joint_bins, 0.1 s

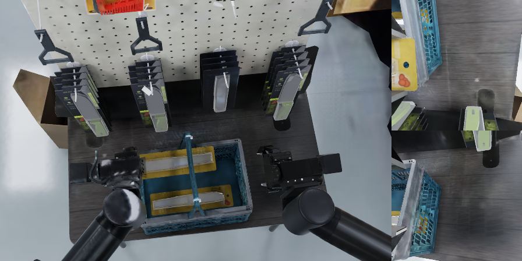R joints -29 -39 54 -113 -141 -52 -70, 462 -153 224, 31 16 -94, -95 -3 -32, 73. L joints -29 28 -47 -96 127 -44 79, 505 179 199, 29 -4 -96, 96 2 29, 64. Camera 137 57 1412, 35 -4 -94, -10 -99 0

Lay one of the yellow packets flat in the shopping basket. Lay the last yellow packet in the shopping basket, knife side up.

129 126 126 127 126 130 128 176 127 122 125 135 124 124 127 126
